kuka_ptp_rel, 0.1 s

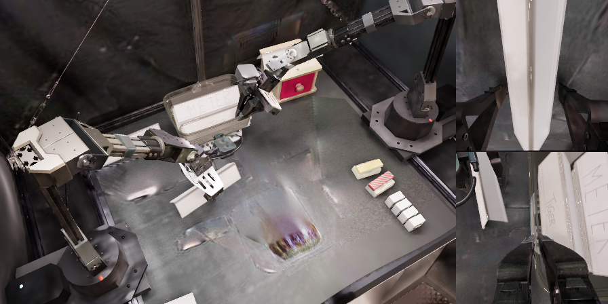R joints -31 10 24 54 24 -72, 197 -8 117, 3 71 -71, 100 -5 -1, 3. L joints 16 6 43 -2 30 4, 92 152 16, 2 -17 -99, 98 18 -1, 63. Camera -388 331 928, 50 -26 -82, -46 -89 0

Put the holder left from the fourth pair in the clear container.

R: GRIP(0.0)
L: PTP_REL {A1 -0.02, A2 -0.14, A3 0.11, A4 0.00, A5 0.03, A6 0.00}
L: GRIP(64.2)
